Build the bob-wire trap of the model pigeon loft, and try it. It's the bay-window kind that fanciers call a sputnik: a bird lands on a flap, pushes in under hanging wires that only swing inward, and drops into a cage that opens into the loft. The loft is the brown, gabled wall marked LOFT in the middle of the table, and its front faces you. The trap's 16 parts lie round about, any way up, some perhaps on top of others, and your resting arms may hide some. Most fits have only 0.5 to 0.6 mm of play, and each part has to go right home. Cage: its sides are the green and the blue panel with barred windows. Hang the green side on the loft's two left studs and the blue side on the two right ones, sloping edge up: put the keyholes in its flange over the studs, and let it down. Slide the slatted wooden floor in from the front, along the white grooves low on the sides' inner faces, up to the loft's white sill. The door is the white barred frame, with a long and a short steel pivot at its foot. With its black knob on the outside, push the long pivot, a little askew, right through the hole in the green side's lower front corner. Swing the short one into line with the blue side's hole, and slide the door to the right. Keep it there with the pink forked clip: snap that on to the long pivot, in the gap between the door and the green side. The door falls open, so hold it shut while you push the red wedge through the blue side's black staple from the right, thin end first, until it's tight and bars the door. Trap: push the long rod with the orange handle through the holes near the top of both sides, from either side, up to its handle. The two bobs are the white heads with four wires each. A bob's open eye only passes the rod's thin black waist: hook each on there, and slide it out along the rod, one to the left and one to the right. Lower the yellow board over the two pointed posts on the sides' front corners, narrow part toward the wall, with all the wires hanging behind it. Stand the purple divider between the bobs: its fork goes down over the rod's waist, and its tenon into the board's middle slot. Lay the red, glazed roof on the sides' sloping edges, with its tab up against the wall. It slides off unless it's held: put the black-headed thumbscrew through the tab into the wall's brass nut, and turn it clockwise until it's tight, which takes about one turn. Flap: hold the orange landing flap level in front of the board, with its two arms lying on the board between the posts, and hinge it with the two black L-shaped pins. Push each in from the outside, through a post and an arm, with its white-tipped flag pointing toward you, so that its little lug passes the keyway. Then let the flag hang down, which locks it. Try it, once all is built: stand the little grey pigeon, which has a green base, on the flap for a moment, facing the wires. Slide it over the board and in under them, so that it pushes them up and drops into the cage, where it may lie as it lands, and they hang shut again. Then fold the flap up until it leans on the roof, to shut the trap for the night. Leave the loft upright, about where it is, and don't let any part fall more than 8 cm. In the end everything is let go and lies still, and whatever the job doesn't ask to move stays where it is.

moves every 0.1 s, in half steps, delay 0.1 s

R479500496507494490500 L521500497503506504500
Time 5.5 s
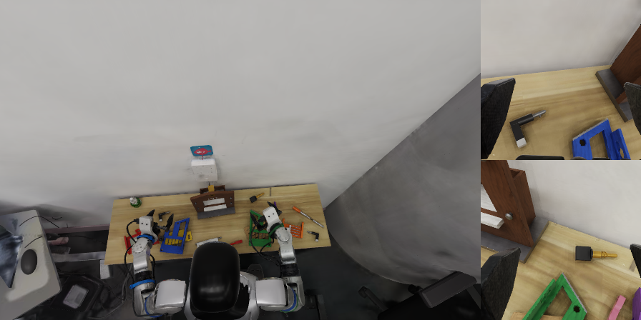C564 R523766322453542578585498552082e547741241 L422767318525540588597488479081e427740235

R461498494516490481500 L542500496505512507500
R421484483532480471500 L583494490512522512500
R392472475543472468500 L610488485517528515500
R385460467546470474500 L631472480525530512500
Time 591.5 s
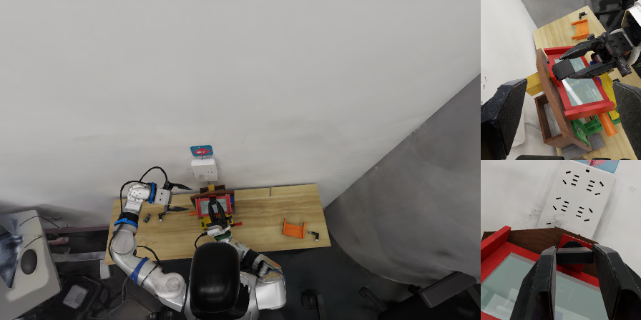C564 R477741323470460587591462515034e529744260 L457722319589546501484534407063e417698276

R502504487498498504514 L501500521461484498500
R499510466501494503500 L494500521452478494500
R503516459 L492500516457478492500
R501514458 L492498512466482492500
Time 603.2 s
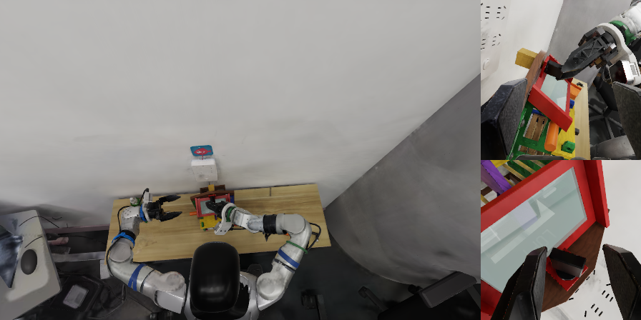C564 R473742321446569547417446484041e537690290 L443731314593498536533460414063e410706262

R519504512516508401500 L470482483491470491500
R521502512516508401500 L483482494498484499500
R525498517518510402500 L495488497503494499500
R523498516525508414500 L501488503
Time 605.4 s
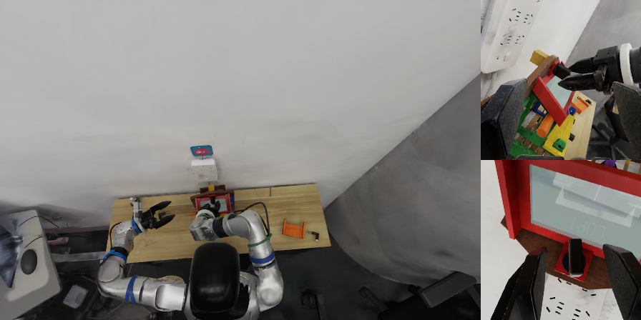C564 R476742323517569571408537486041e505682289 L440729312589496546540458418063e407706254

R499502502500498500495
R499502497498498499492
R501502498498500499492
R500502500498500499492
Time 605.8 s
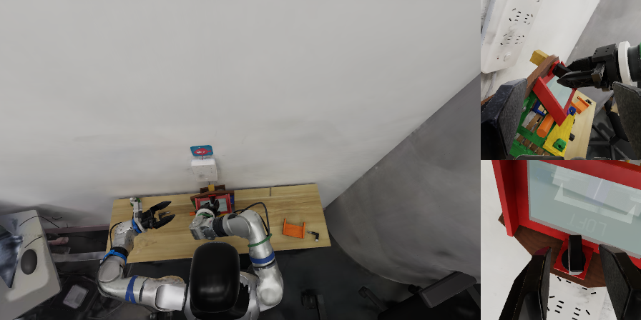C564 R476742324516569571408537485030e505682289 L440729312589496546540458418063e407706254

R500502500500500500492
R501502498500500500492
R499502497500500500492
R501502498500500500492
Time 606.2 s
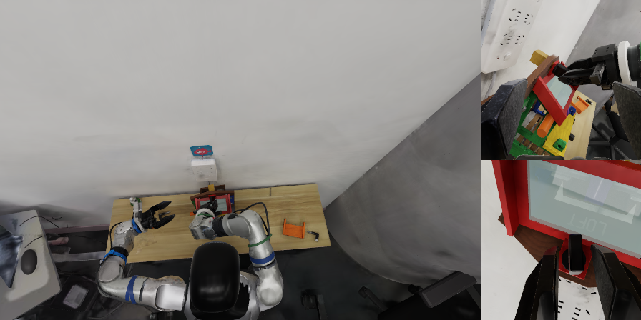C564 R475742324516569571408537485018e505682289 L440729312589496546540458418063e407706254

R500502500500500500492
R500502500500500500493
R500502500500500500494
R500500500500500500495
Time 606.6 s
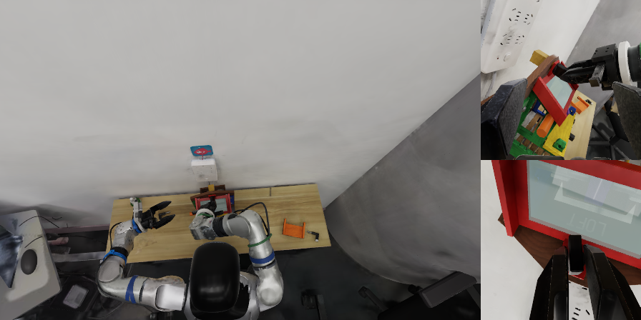C564 R475742324516569571408537485009e505682289 L440729312589496546540458418063e407706254

R500500500500500500495
R500500500500500500495
R500500500500500500495
R500500500500500500506
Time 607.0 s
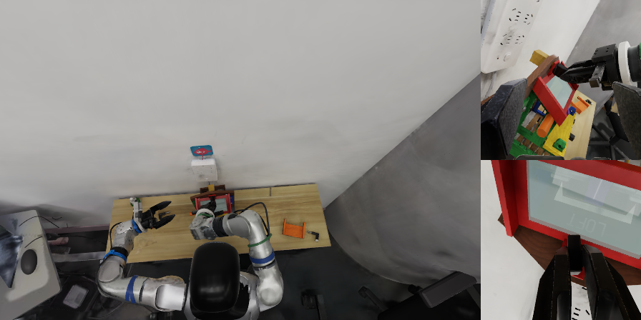C564 R475742324516569571408537485009e505682289 L440729312589496546540458418063e407706254

hold
hold
hold
R500502500490502511500
R500502500480504522500
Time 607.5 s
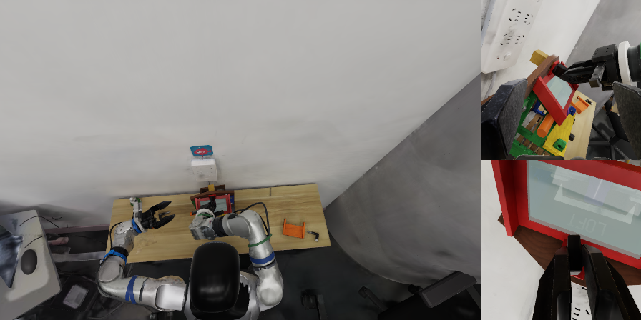C564 R475742324515569570408536485009e507682289 L440729312589496546540458418063e407706254

R496504498478502545500
R496504498482502563500
R496500500487500572500
R491502496489496572500
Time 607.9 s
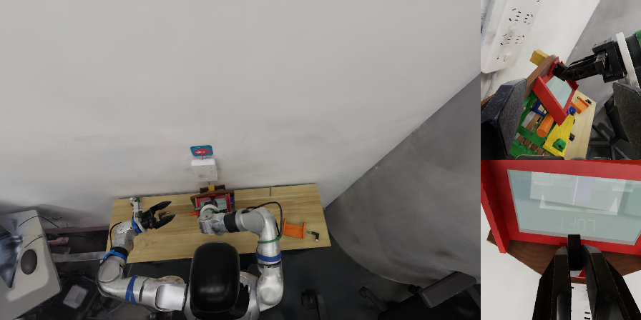C564 R475742324491579561401502484009e519682291 L440729312589496546540458418063e407706254

R491502496489496572500
R494498499490498573500
R490500493490496573500
R495498497490498573500
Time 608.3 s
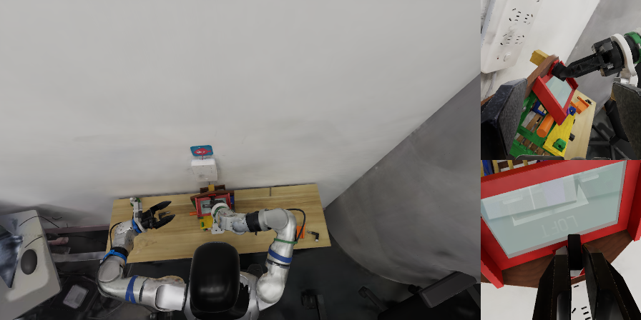C564 R475742324452568555414452485009e536689291 L440729312589496546540458418063e407706254

R493496496490498573500
R493496496489498571500
R493496496488498570500
R494496495489498568500
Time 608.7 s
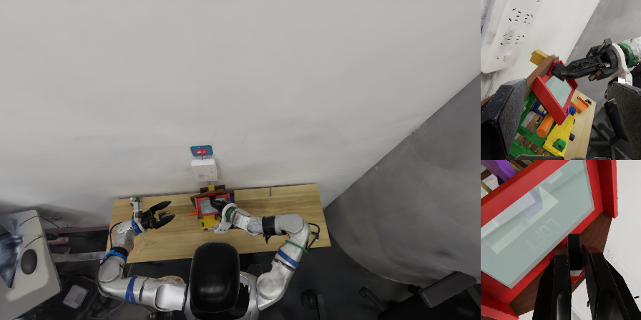C564 R475741324427544552443419489009e546698288 L440729312589496546540458418063e407706254

R491494496489498557500
R491494496491498545500
R494494495493498523500
R494496495495498511500
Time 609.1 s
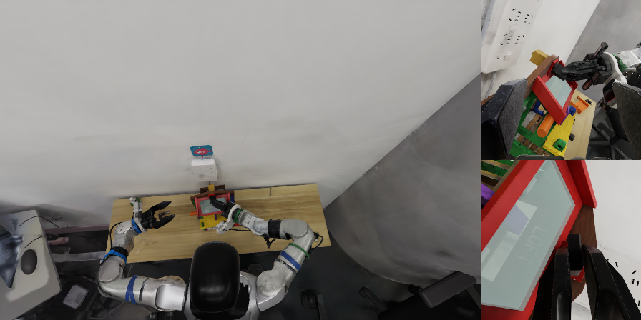C564 R475741325419529551462408491009e549704286 L440729312589496546540458418063e407706254

R494496495496498504500
R494498495
R494498495
R494498495
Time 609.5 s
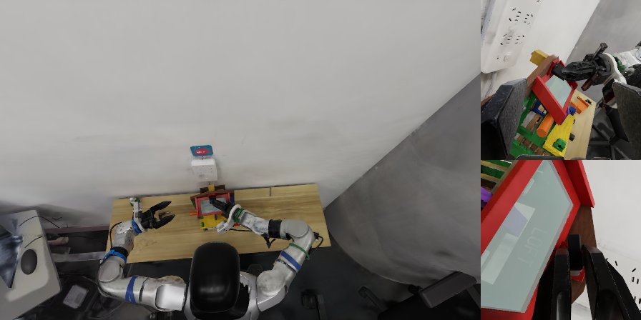C564 R475741325419528550463408492009e549704286 L440729312589496546540458418063e407706254

R494498495
R495498497
R496498496
R497500496
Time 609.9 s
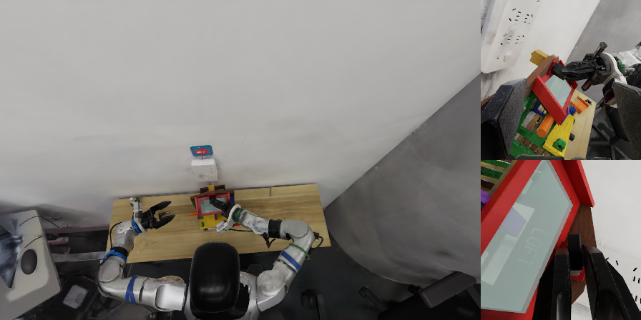C564 R475741325419529551463407493009e549704286 L440729312589496546540458418063e407706254

R497500496
R497498496
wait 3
R498500499500498500533 L513498504496508509500
R498500499500498500533 L528498512491516518500
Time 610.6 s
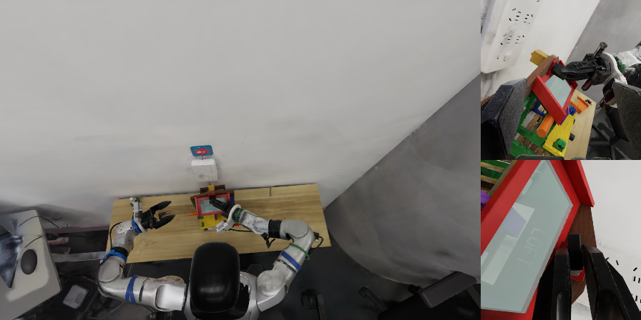C564 R474742323418529549463407494029e550704286 L441728313590499543539459418063e408706256

R521492495502502501521 L559500525488530537500
R542484487 L581508534487540554500
R549480478 L593516533488534561500
R539482470 L589526528491522563500
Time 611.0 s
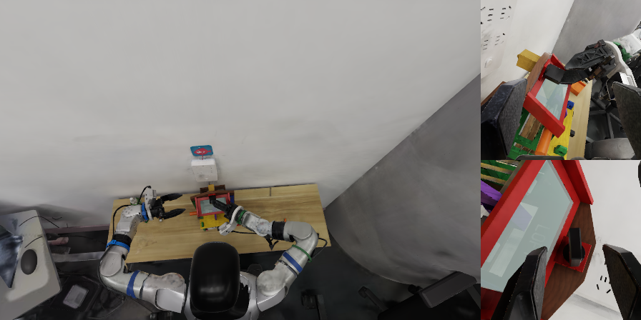C564 R481739321419529551463407495041e553702283 L456726320593526524532467411063e410704263

R523488480 L561528517495508551500
R508494488 L541518512501500538500
L516512504500498522500
L511504501500500509500
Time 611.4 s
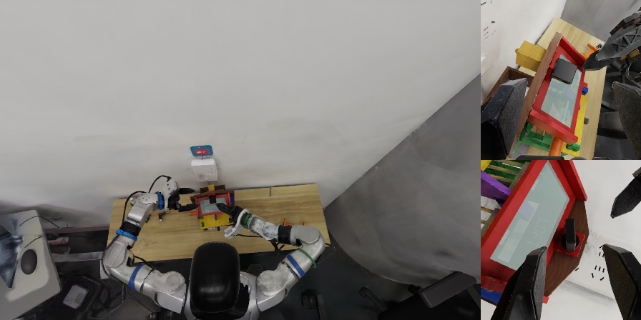C564 R483738319418529550464407495041e556700281 L463729322586545522537473411063e412702268

R504500502 L504500500
R504500502 L506496501
R504500502 L504496500
L504496500
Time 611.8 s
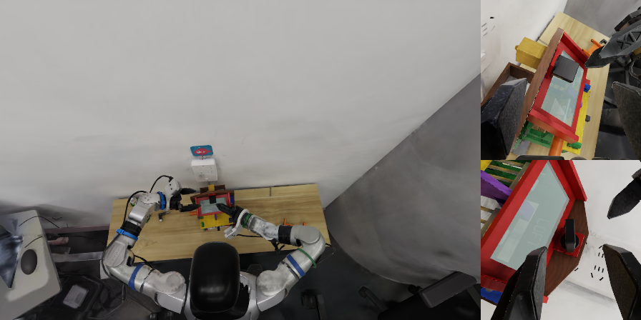C564 R483738319418529550464407494041e556700281 L463729322586546523538473412063e412702268

L504496500
L503496499
hold
hold
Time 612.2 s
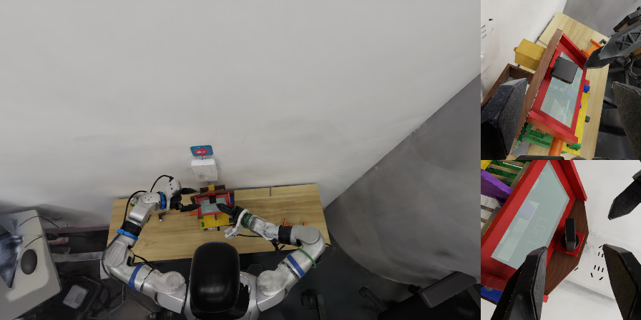C564 R483738319418529550464407494041e556701280 L463729322586546522537473411063e412702268

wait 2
R501494494500506509500
R503490486499512520500
R495496470508528533500
R486502462516542539500
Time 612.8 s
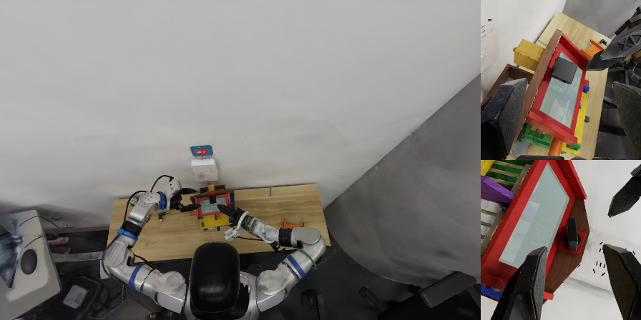C564 R484739317420522556471404497041e554707280 L463729322586546522537473411063e412702268

R485500486521554530500
R490492515520558519500
R499490538513550506500
R504498538504540500500
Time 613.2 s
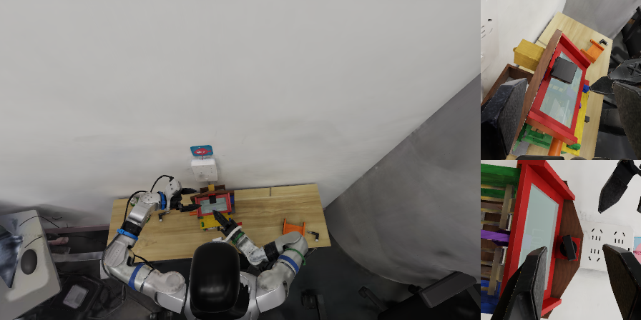C564 R479741316440506580485401496041e545723281 L463729322586546522537473411063e412702268

R511500528501524498500
R504496511502510501500
R503494504
R498496499
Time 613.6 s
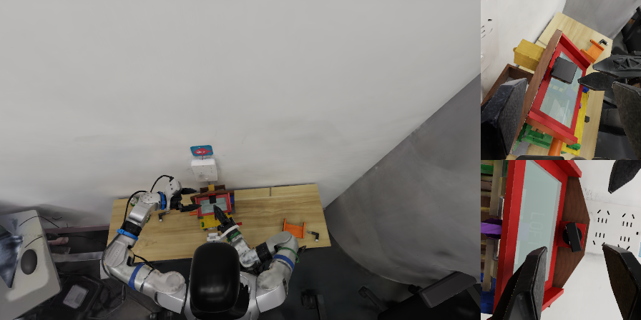C564 R480741318447506584483401497041e540726282 L463729322586546522537473411063e412702268

R497496496
R496496496
R496496496
R497498496
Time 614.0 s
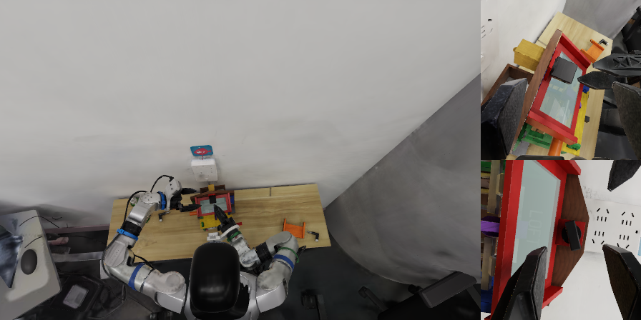C564 R480740318446505584484401496041e540726282 L463729322586546522537473411063e412702268

hold
hold
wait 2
R494502508
R489502517
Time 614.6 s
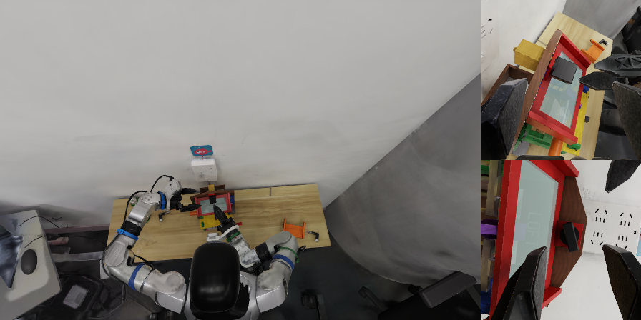C564 R480740318446505584484401496041e540726282 L463729322586546522537473411063e412702268

R488502523499502502500
R490504524
R489502521
R495502515
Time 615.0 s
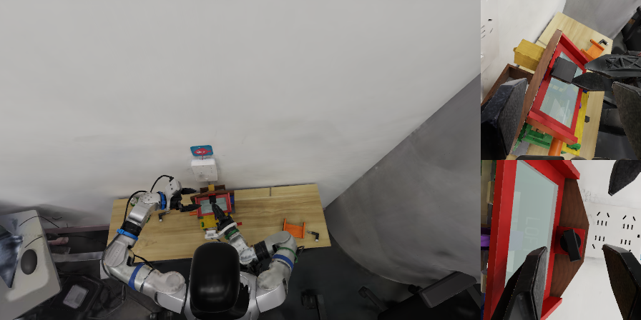C564 R478741321446505584485401497041e539726282 L463729322586546522537473411063e412702268

R493500514499500502500
R492498516
R492498521500502504500
R493498514e497508496
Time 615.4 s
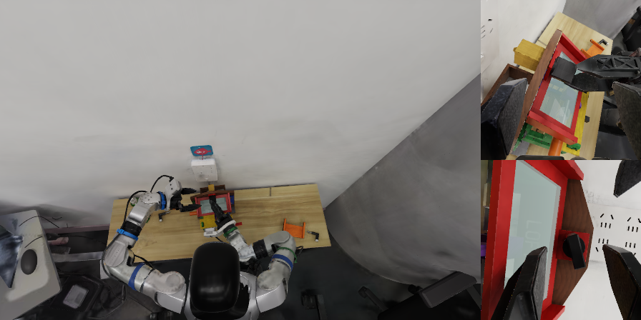C564 R476741323446505584485401497041e538727282 L463729322586546522537473411063e412702268

R497498510499502502495
R501500507500502500495
R502498505500500500492
R500496504502500501492
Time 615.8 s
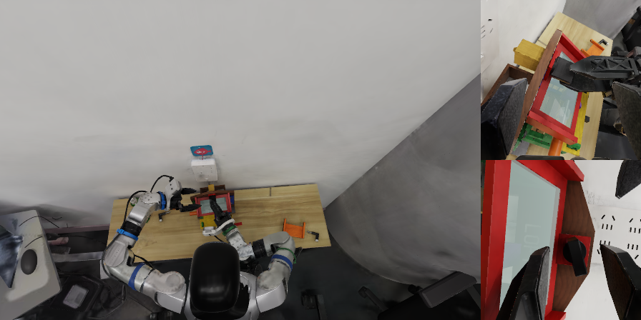C564 R476742324446505584486401497033e538727282 L463729322586546522537473411063e412702268

R501496503500500500492
R501496503500502500492
R501498503500502500492
R501496503502500501492
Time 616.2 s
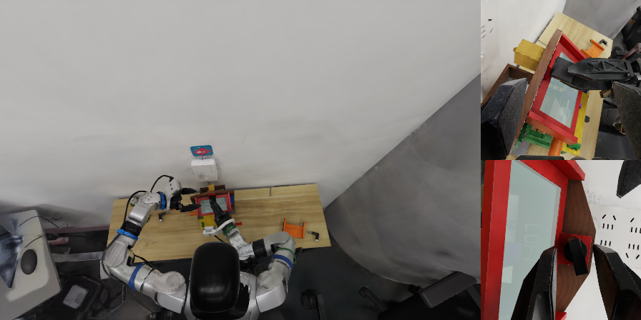C564 R476742324447506585486401498021e538727282 L463729322586546522537473411063e412702268

R497496501502500501492
R497498501502500501492
R500500500500500500493
R502500501500500500494
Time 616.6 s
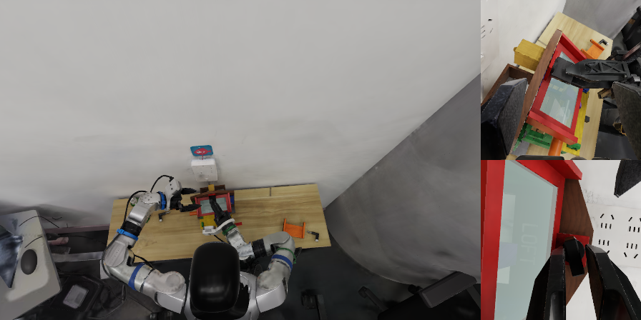C564 R476741324447504585487401497011e538727282 L463729322586546522537473411063e412702268

R502502501500500500495
R500500500500500500495
R498500499500500500495
R500500500500500500495
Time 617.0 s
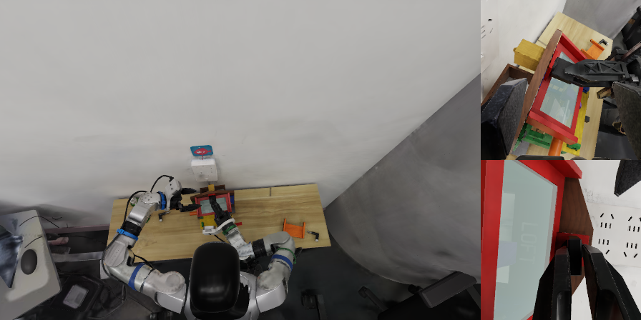C564 R476741324447505585486401497009e538727282 L463729322586546522537473411063e412702268

R500500500500500500506
hold
hold
hold
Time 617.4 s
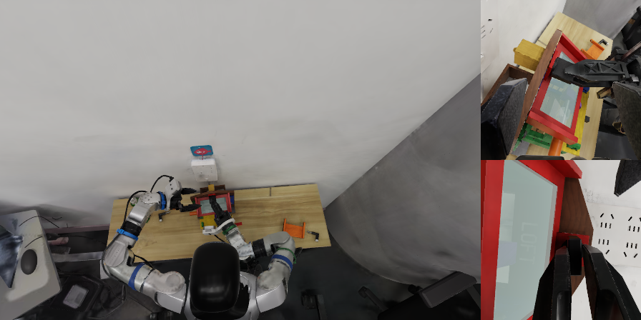C564 R476741324447505585486401497009e538728281 L463729322586546522537473411063e412702268

R498502499497500514500
R498502499495498529500
R498502499490498551500
R496500498489496564500
R498500499488498570500
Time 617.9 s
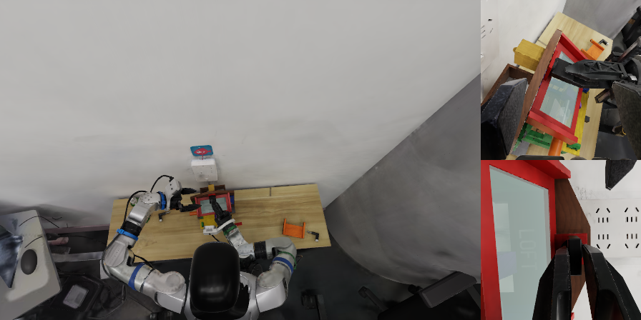C564 R476741324447494585511401500009e539732276 L463729322586546522537473411063e412702268

R498498499487498572500
R498500499487498572500
R498500499488496570500
R498500499489496557500
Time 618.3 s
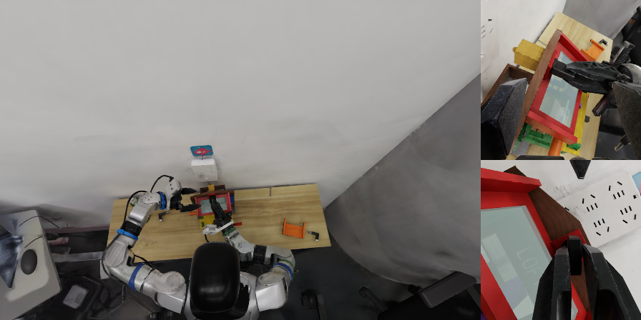C564 R476741325453476585553416506010e538738269 L463729322586546522537473411063e412702268

R498500499490498547500
R498500499493498528500
R498502499495500515506
R498502499495498506500
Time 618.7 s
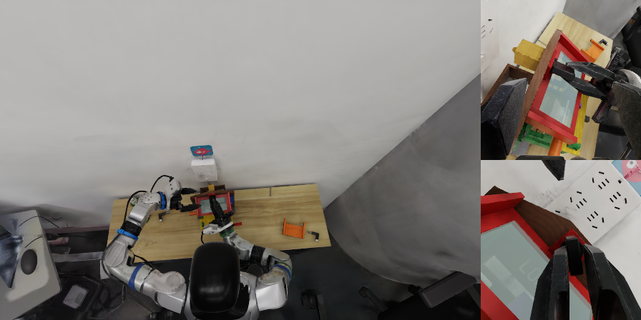C564 R476741325457472585565424508011e536740267 L463729322586546522537473411063e412702268

R499502497496498504500
R499502497
hold
hold
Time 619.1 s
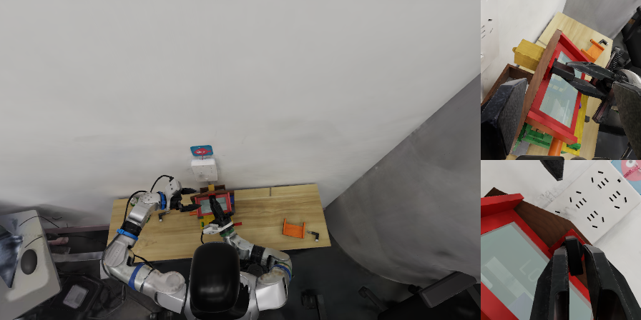C564 R476741325457472586566425508011e537740267 L463729322586546522537473411063e412702268

hold
hold
hold
R498502499500500500531 L499490502503504513500
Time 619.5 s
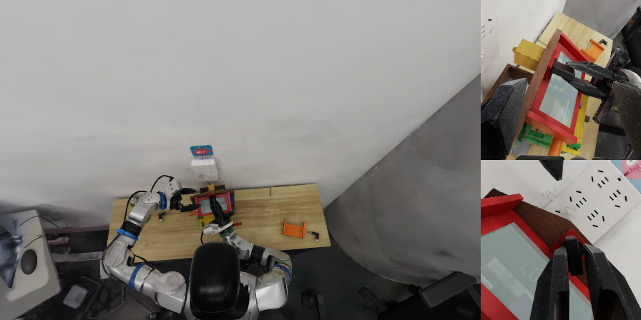C564 R476741325457472586566426509016e537740267 L463728322586546522537474411063e412701269

R498500499500500500531 L497480501506508523500
R506506483499500497520 L499466497504510538500
R513518469 L499462493499508547500
R521524453 L496462494494496535500
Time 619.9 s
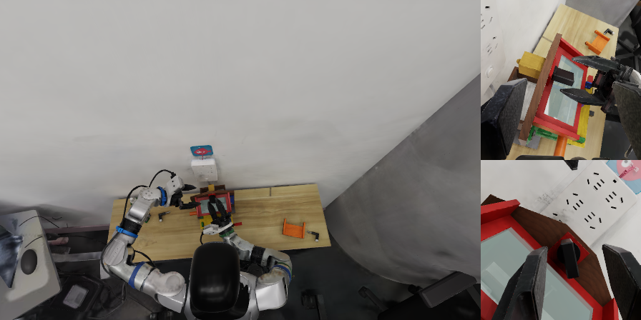C564 R477741322457472586568427510040e538740266 L464720323578559521536486408063e413697270

R526522448 L489474495487484518500
R522520451 L488494496487484507500
R518514455 L496496498493492501500
R510504471
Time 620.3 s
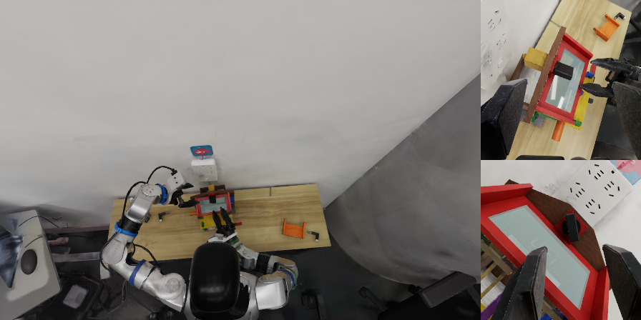C564 R482746315457474587566426511041e542740261 L463717322571567522543485411063e415693272

R502498483
R497498492
R498500495
R498500495
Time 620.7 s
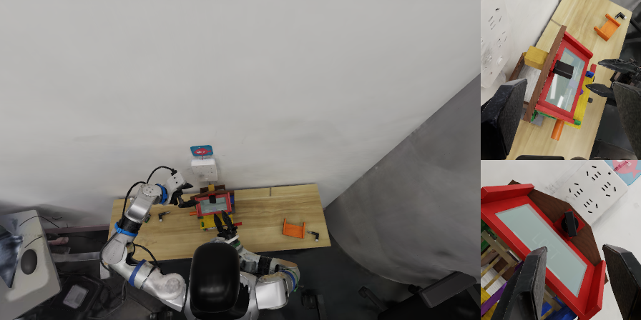C564 R482745313457473586566426510041e543740260 L463717322571567522543484411063e415693272

R498502495
hold
hold
hold
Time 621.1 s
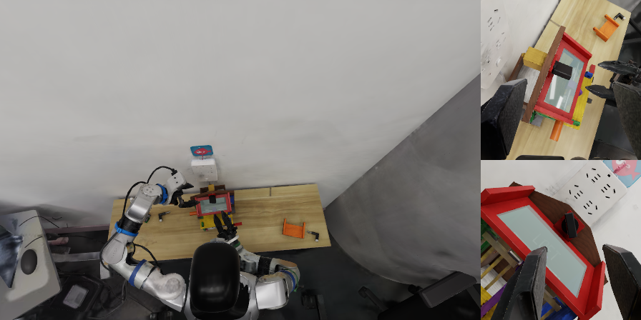C564 R482745313457473586566425510041e543740260 L463717322571567522543484411063e415693272

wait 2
R501498503499502502500e498500499
R505496507496504507500e497502501
R511494514492508512500e495502502
R517492524486514520500e494502504
R521488530479518528500e491502504
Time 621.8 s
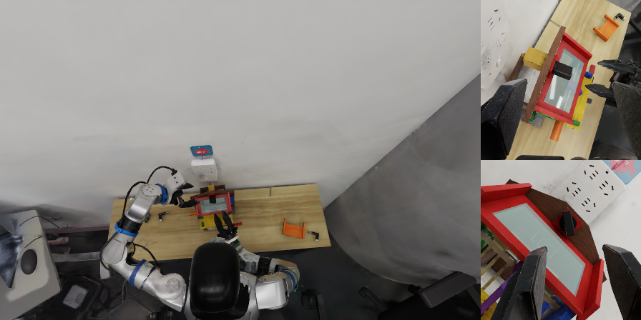C564 R484745315463474589571430510041e542741260 L463717322571567522543484411063e415693272

R525488535475520532500e491502504
R528486538471522535500e492502507
R529488537467522539500e489502508
R525492535465520543500e489502508
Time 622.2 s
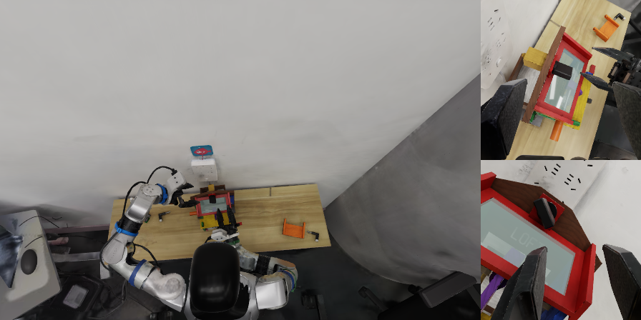C564 R488744319477482596583445510041e541741260 L463717322571567522543484411063e415693272

R523496529462518546500e489502508
R517496524461516547500e488502510
R511496519458514548500e486500511
R501498512457510550500e486502511
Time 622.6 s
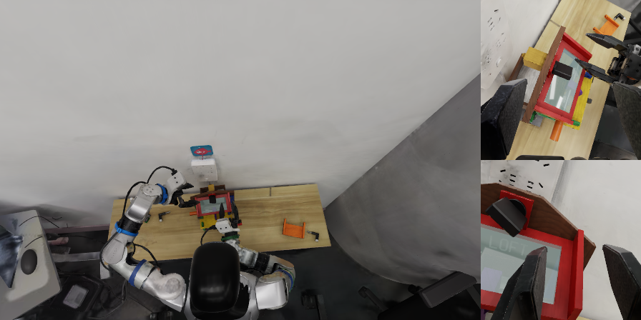C564 R491744323491503600596475510041e539742261 L463717322571567522543484411063e415693272

R496498504458506548500e487500509
R487496498461500547500e487500509
R479490492462496546500e487500509
R475486488464494545500e486500511
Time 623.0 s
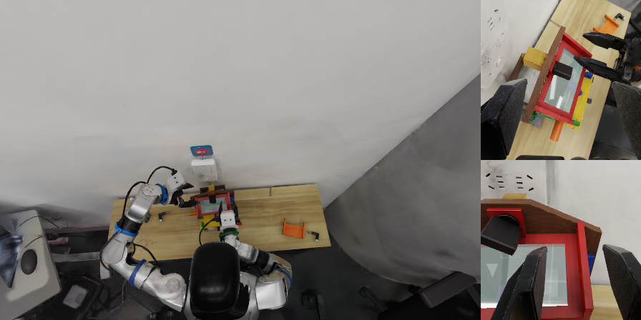C564 R490744323490522597599501510041e537742262 L463717322571567522543484411063e415693272

R469482482466490541500e486500511
R468480480470488539500e488500510
R469478478474486534500e489500508
R470478479478486531500e490500506
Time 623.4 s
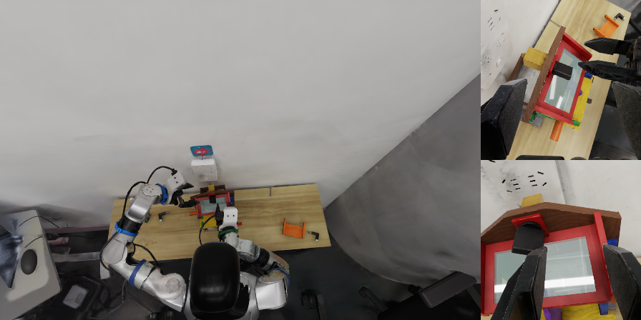C564 R485741319478537590595527512041e535742263 L463717322571567522543484411063e415693272

R472476479482486527500e490500506
R476478481485486522500e492500507
R479480483490488515500e495498506
R486486488495492511500e497498505
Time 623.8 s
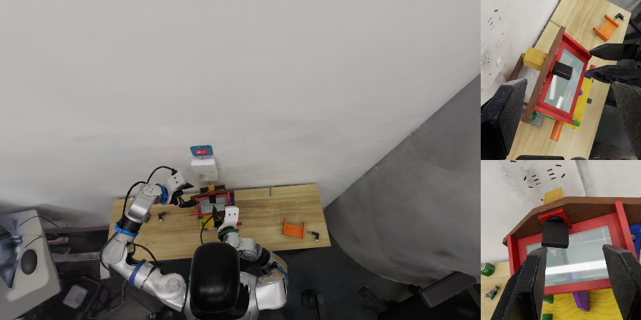C564 R482739316469541586591538515041e534742264 L463717322571567522543484411063e415693272

R489490495496494507500e498498504
R492492498499496506500
R494492499
R493494496
